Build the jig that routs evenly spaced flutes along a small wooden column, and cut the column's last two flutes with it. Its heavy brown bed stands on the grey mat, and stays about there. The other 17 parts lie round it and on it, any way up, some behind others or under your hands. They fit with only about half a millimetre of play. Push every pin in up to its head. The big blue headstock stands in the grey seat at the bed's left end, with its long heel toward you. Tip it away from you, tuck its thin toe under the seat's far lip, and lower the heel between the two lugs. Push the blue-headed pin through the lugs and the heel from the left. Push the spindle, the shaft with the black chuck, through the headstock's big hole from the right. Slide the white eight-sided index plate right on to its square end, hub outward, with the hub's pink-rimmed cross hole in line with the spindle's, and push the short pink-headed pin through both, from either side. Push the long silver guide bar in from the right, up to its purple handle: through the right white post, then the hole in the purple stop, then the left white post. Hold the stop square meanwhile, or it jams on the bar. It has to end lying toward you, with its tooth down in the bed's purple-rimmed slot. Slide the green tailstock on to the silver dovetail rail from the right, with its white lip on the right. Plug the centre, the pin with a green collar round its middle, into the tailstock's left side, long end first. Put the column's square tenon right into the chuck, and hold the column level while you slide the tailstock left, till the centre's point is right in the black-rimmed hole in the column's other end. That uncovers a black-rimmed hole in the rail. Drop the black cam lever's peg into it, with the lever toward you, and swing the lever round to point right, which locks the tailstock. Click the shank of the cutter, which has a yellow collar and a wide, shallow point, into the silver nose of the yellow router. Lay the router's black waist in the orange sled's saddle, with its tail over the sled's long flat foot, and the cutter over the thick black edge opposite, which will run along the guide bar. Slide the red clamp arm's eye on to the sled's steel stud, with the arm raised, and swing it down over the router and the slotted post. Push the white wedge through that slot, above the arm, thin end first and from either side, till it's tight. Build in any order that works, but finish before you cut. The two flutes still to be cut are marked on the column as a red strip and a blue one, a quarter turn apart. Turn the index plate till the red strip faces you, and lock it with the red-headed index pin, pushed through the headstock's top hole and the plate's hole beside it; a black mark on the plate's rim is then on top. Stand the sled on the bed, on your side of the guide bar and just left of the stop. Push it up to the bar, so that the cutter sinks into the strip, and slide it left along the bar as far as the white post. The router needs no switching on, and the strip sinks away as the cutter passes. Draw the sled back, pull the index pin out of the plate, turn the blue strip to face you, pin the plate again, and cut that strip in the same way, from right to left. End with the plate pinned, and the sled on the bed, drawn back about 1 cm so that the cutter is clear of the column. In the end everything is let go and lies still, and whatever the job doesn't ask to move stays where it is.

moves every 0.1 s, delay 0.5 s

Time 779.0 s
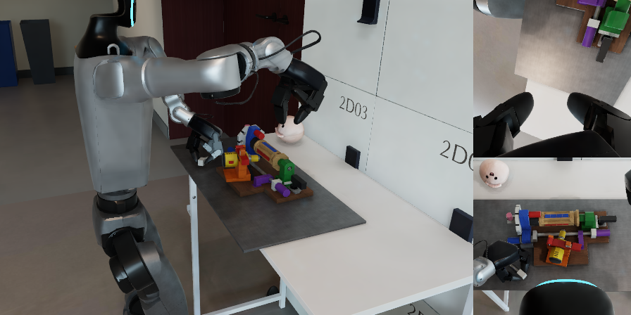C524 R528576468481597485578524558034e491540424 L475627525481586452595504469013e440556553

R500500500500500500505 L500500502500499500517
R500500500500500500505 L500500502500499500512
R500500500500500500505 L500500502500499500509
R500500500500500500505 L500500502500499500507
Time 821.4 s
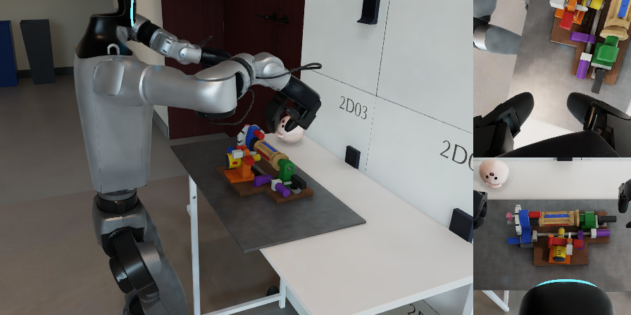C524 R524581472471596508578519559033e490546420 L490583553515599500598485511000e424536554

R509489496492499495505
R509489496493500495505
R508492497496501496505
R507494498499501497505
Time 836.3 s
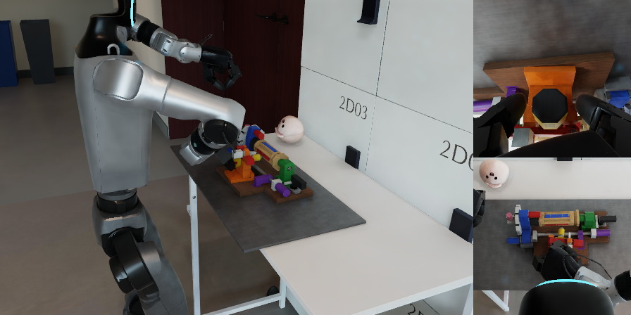C524 R493615505557580518472499596049e493567445 L490582554516599501598484512000e423536554

R500499501501500500471
hold
hold
hold
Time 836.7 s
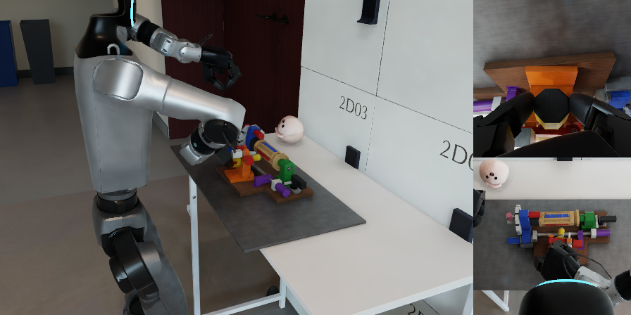C524 R493615505557580517472499596032e493567445 L490582554516599501598484512000e423536554

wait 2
R502500495500497500490
R505500491500495500490
R503501491499495500490
R501501493499494500490
R501501493499494500490
R503502490499495500490
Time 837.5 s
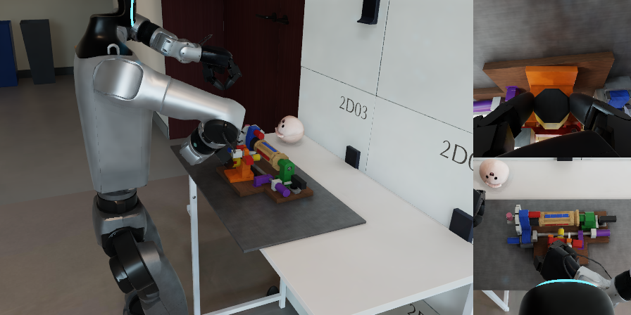C524 R493615505557580518471499596032e493567445 L490582554516599501598484512000e423536554

R502502491499495501490
R502501492499495501490
R502501491499495501490
R501501493499496500490
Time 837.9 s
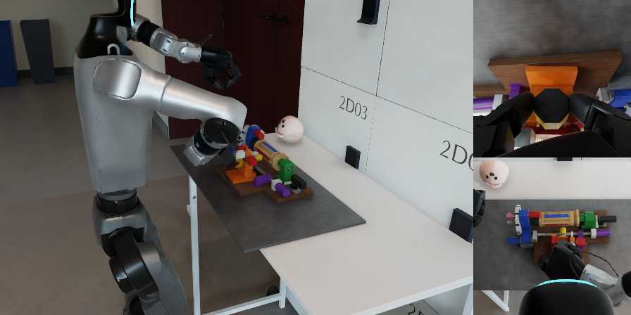C524 R495615502556580521466498594032e494565441 L490582554516599501598484512000e423536554

R500502495499497500490
R499502498
R500501498
R501501498
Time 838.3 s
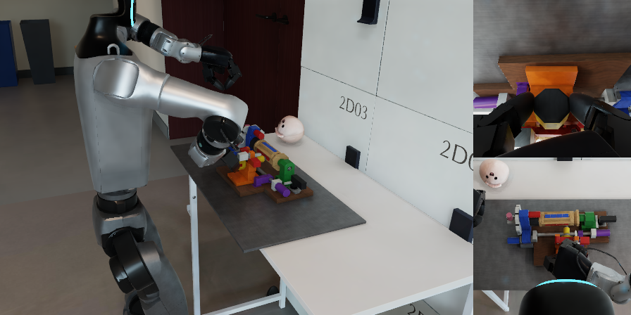C524 R496615499554580525461498592032e494563438 L490582554516599501598484512000e423536554

R501501498
hold
hold
hold
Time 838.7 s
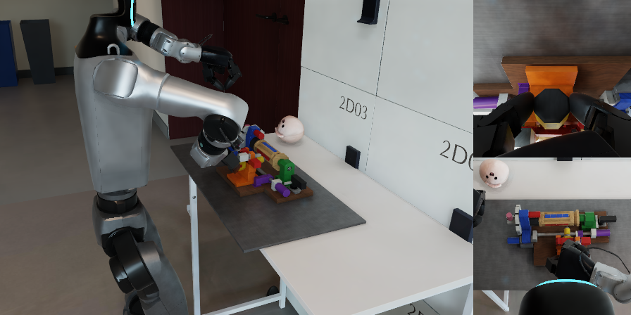C524 R496615499553580526458498591032e494562437 L490582554516599501598484512000e423536554

L510507491497497500516
L519515482494494499516
L521517480493492499515
L520517483493490499526
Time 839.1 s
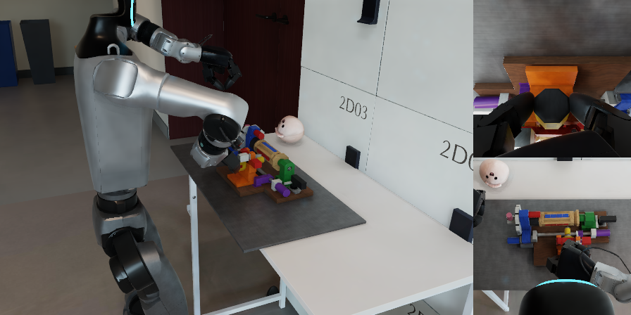C524 R496615498554580526458498591032e494562437 L490582554516599501598484512000e424537554

L522517482493489498524
L521516482493490498519
L521515483493490498527
L521513485493490498523
L520513484494492498518
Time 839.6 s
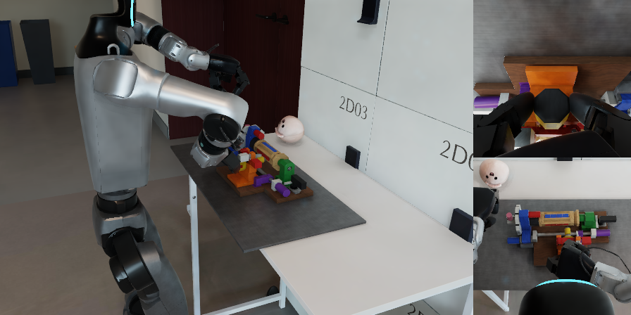C524 R496615498554580526458499591032e494562437 L496587547516599496597485518009e433539554

L513507492496493498512
L511506493497495498509
L510505494497495499507
L510506492497496499506
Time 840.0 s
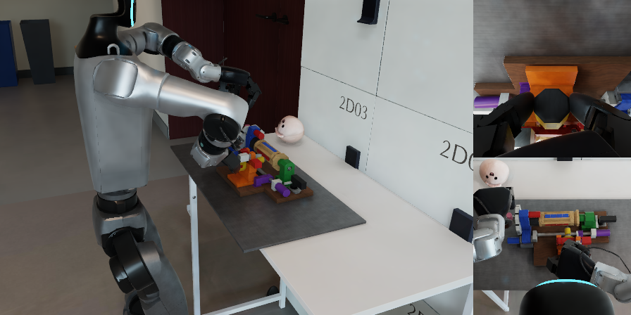C524 R496615498554580526458499591032e494562437 L503594539518598488595486528029e444546551

L508505495498497499506
L506504495498498499505
L506503495498498499505
L506503494498498499505
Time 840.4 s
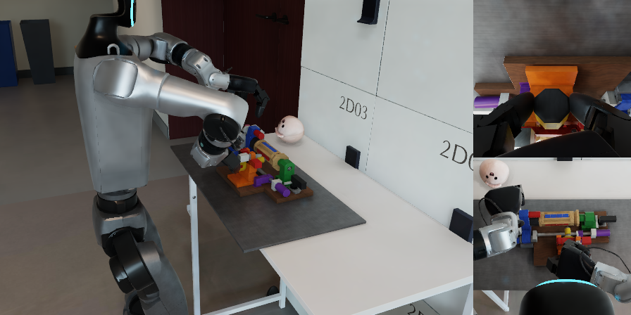C524 R496615498554580526458499591032e494562437 L508597535521597484592486536038e450551548

L505504495499498500505
L504503496499498500500
L502502498
hold
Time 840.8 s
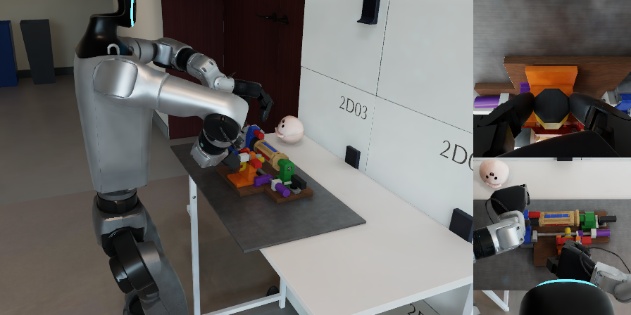C524 R496615498554580526458499591032e494562437 L511599533522596482591486539039e453554546

hold
hold
hold
L502505498
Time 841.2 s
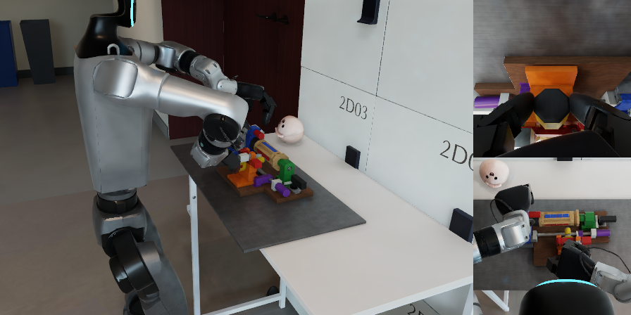C524 R496615498554580526458499591032e494562437 L512600531522596481590487541040e455556544

L503510497
L503510497
L503508499
L502508499
L502508499
L501507499
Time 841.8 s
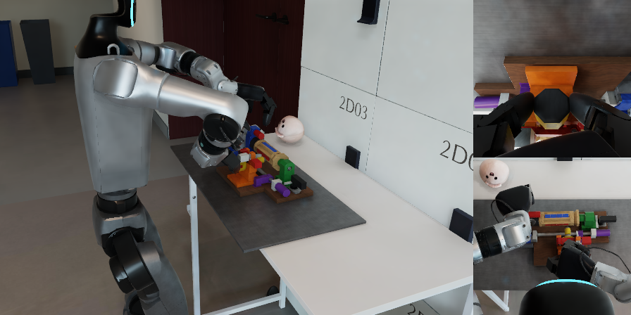C524 R496615498554580526458499591032e494562437 L513602530522596480590488542040e455557544

L501507499
L501507499
L501505499501501500487
L501502500501501500487
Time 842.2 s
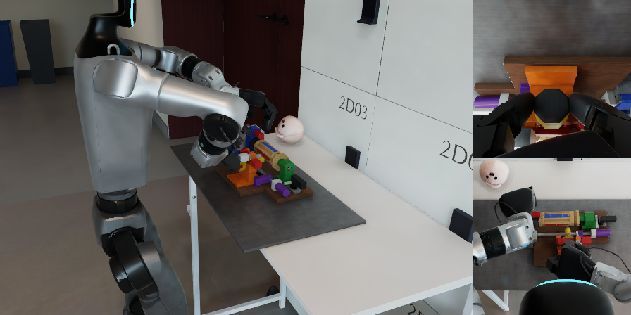C524 R496615498554580526458499591032e494562437 L513605529522595480590488542040e456559543

L500501500501501500491
L500500500501501500495
hold
hold
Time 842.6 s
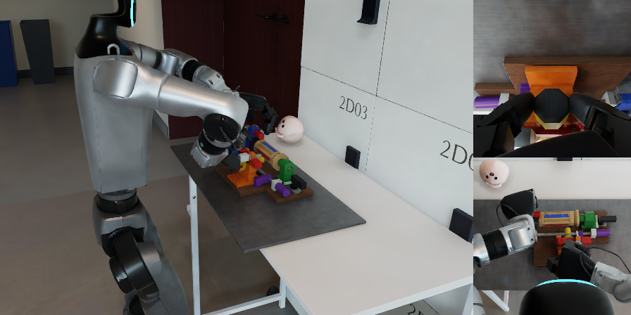C524 R496615498554580526458499591032e494562437 L514607529522595480590488542040e456561542

hold
L500500500500501500470
L501499500500501499470
L501499500500500499479
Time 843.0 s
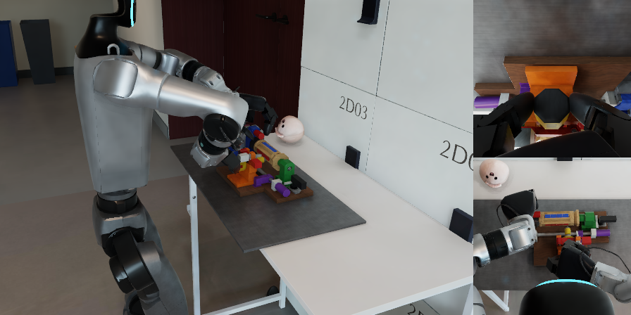C524 R496615498554580526458499591032e494562437 L514607529522596481590487542032e456561542

L500499500500500500487
L500499500500500500487
L500499500500500500487
hold
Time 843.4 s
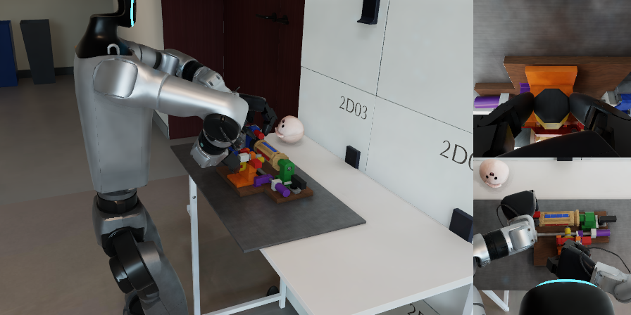C524 R496615498554580526458499591032e494562437 L514608529522596481590487541019e456561542

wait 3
L501500501501498500490
L501500501501496500490
L501499502499497499490
L500499502496500498490
L499499501497503498490
L498500500499506499490
L498501500503505500490
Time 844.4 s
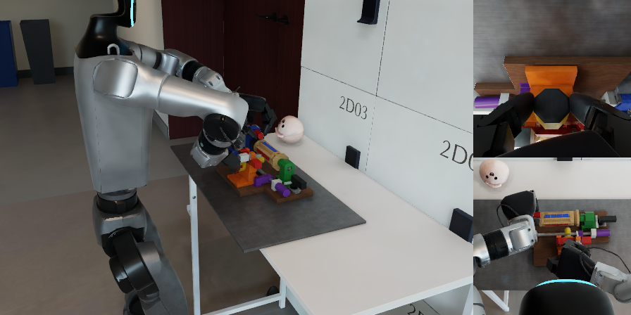C524 R496615498554580526458499591032e494562437 L514608529522596482590487542016e456561542

L498502501505504502490
L500502502505499502490
L500502502505496502490
L500501503501497500490
